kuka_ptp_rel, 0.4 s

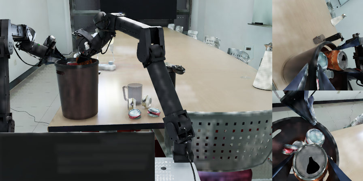R joints 38 123 134 -56 -19 -30, 408 86 257, 30 67 -67, 95 -30 13, 65. L joints 3 105 97 -48 56 0, 438 190 244, 37 -80 -46, -41 -59 70, 19. Camera -854 -151 488, 96 0 -29, 0 -100 -1

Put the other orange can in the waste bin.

R: PTP_REL {A1 0.00, A2 0.31, A3 0.93, A4 -0.80, A5 0.10, A6 -0.18}
R: GRIP(77.3)
L: GRIP(14.5)
